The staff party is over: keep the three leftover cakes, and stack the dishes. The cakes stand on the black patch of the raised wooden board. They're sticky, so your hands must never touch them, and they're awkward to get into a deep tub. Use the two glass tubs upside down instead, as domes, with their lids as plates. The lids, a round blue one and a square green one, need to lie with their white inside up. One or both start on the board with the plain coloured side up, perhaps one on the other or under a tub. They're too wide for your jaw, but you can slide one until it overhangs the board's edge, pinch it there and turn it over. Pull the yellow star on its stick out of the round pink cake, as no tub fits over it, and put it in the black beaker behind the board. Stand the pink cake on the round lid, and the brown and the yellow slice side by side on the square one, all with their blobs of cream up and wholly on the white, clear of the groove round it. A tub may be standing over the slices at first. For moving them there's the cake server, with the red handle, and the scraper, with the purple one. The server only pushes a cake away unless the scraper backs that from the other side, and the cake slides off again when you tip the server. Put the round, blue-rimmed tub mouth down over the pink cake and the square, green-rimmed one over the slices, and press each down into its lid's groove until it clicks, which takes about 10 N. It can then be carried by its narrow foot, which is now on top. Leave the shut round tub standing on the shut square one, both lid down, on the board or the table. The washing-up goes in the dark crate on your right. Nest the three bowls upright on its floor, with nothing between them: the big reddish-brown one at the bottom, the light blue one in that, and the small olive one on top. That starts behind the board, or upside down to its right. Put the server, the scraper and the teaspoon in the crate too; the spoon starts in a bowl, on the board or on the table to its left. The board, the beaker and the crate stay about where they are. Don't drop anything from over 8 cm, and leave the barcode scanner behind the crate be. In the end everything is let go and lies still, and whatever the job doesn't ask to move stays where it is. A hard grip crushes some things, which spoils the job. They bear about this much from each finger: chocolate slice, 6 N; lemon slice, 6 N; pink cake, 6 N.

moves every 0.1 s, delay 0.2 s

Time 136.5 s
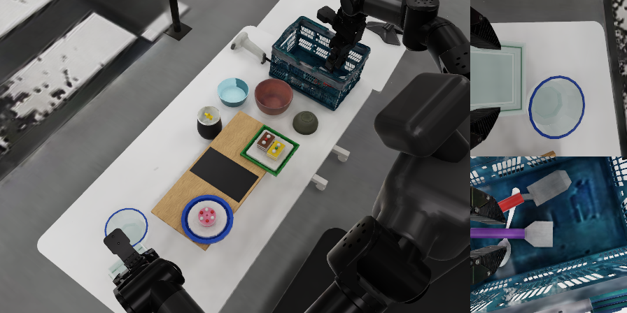C560 R593815528496600504580500560029e623708469 L428806341466587536573500569076e506721269

hold
R483477500504496503510
R466454500507493507510
R454444499508491511516
R454447497509490510511
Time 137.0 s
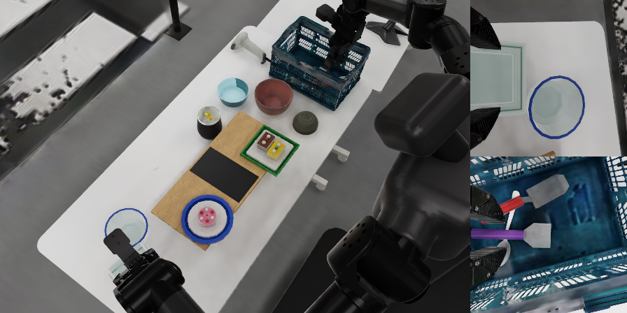C560 R588806529492599509578500563037e629706470 L428806341466587536573500569076e506721269

R450456497509490509513
R445464497509491509509
R442479496508492509506
R443491496507492508500
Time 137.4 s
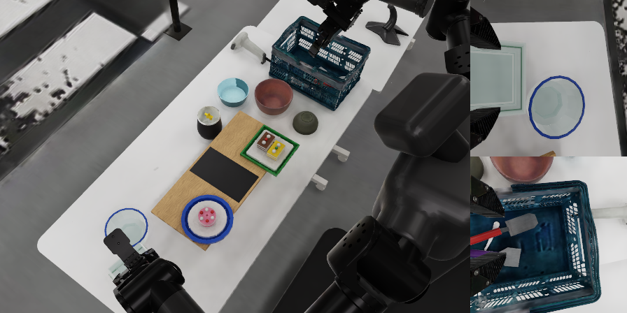C560 R568788529478596520569500573051e636701470 L428806341466587536573500569076e506721269

R460499495504494505500
R474499496502497504500
R489500500
R496500499
